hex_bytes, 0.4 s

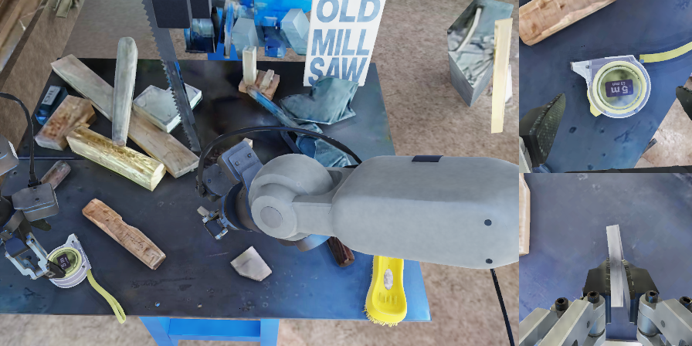R -80 661 387, -36 85 38, 72 -1 69, 13. L -330 643 315, 17 98 10, 50 0 -87, 89. Camera 710, 0 81 59, 100 0 0

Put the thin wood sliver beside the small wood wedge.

73970583476980B8CFFFF8008008008008008001BE
